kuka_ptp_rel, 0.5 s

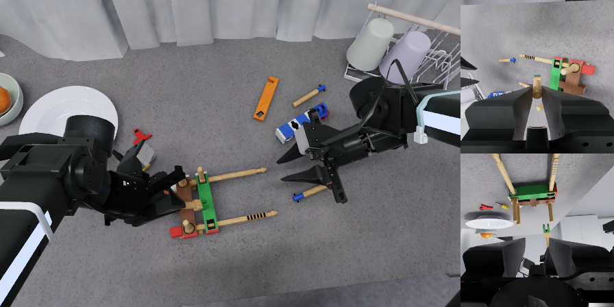R joints -8 112 62 -44 -59 -92, 327 -152 175, 7 86 -51, -99 12 8, 32. L joints -15 108 76 -51 37 -18, 314 47 184, -13 -59 -79, -2 80 -60, 11. Camera 157 6 756, 36 -11 -92, -29 -96 1

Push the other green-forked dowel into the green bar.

R: PTP_REL {A1 -4.40, A2 0.05, A3 0.70, A4 -4.51, A5 0.95, A6 -3.72}
R: GRIP(32.6)
L: PTP_REL {A1 -9.81, A2 5.61, A3 8.82, A4 -6.69, A5 -15.34, A6 -7.97}
L: GRIP(0.0)
